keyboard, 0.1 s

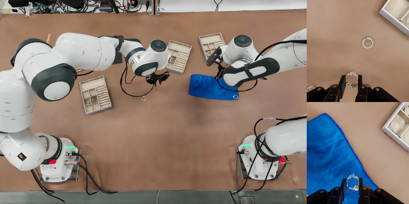R 380 973 526, 5 100 6, 65 -8 76, 26. L 15 985 494, 0 100 0, 96 0 28, 26. Camera 1035, -1 93 35, 100 1 0

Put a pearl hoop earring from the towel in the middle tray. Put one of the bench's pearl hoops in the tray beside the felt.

R> a22 r1 w9 e5 x26 L> a25 r1 s9 x26
